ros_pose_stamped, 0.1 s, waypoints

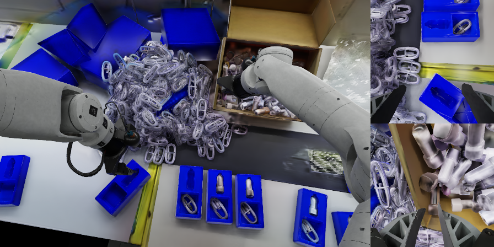R 600 -96 130, 32 33 -89, 7 -94 -33, 23. L 322 146 157, 2 -34 -94, -100 -7 1, 81. Camera 113 -25 838, 44 6 -90, 14 -99 0
right_pose: {position: {x: 0.5999, y: -0.0959, z: 0.1296}, orientation: {x: -0.971, y: -0.006, z: -0.165, w: 0.171}}
right_gripper: {position: 0.0225}
left_pose: {position: {x: 0.3217, y: 0.1463, z: 0.1568}, orientation: {x: 0.721, y: -0.671, z: 0.124, w: 0.119}}
left_gripper: {position: 0.0810}

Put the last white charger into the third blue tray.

right_pose: {position: {x: 0.6061, y: -0.1006, z: 0.1273}, orientation: {x: -0.971, y: 0.000, z: -0.165, w: 0.173}}
right_gripper: {position: 0.0221}
left_pose: {position: {x: 0.3218, y: 0.1463, z: 0.1568}, orientation: {x: 0.720, y: -0.672, z: 0.127, w: 0.121}}
left_gripper: {position: 0.0819}
